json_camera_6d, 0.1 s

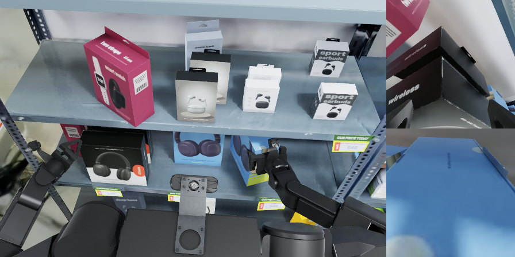R 235 72 1175, -26 -53 81, 96 -20 18, 84. L -394 62 1113, 35 -58 73, 59 -47 -66, 72. Camera 1124, 0 -65 -76
{"right": {"position": [0.235, 0.072, 1.175], "rotation": [-0.069, -0.823, -0.563, 0.963, -0.202, 0.178], "gripper": 0.084}, "left": {"position": [-0.394, 0.062, 1.113], "rotation": [-0.727, -0.663, -0.179, 0.590, -0.471, -0.655], "gripper": 0.072}}

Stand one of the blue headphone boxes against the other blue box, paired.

{"right": {"position": [0.249, 0.096, 1.150], "rotation": [-0.098, -0.822, -0.561, 0.929, -0.278, 0.245], "gripper": 0.044}, "left": {"position": [-0.394, 0.062, 1.113], "rotation": [-0.727, -0.663, -0.178, 0.591, -0.471, -0.655], "gripper": 0.072}}
